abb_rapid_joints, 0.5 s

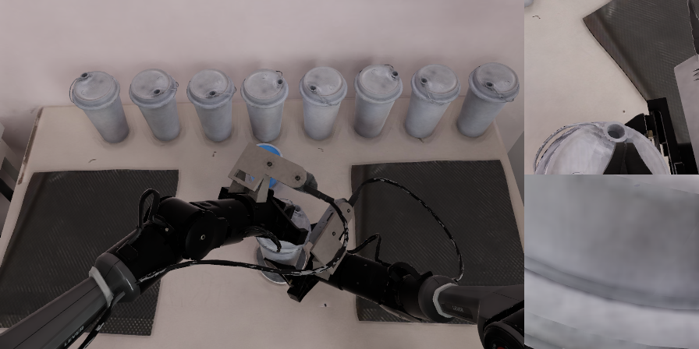R joints 25 103 -33 -41 -46 18, 317 -30 77, 51 77 -37, 83 -56 -3, 69. L joints -40 93 -73 -21 31 7, 325 -34 191, 40 -55 -73, -62 -75 23, 0. Camera -2 -14 848, 52 2 -86, -1 -100 -3
T_ROB_R: MoveAbsJ [24.5,103.3,-33.4,-41.1,-45.6,17.6], vmax, fine, tool0;
T_ROB_R: g_MoveTo 68.8;
T_ROB_L: MoveAbsJ [-39.8,92.6,-72.6,-20.6,30.9,7.3], vmax, fine, tool0;
T_ROB_L: g_MoveTo 0.0;

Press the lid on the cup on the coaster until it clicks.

T_ROB_R: MoveAbsJ [24.5,104.2,-33.2,-40.3,-46.5,16.5], vmax, fine, tool0;
T_ROB_R: g_MoveTo 64.8;
T_ROB_L: MoveAbsJ [-40.3,94.4,-67.1,-25.6,24.0,13.8], vmax, fine, tool0;
